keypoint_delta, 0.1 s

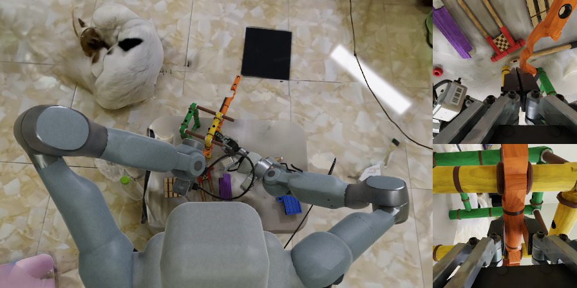R -16 1162 488, -76 -1 65, 1 -100 -1, 20. L -63 1160 349, 5 97 24, -94 -4 33, 2. Camera 1285, 0 94 35, 100 0 0

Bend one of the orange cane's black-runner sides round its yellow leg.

R500500500500489500500511500 L485501514503500498494500501
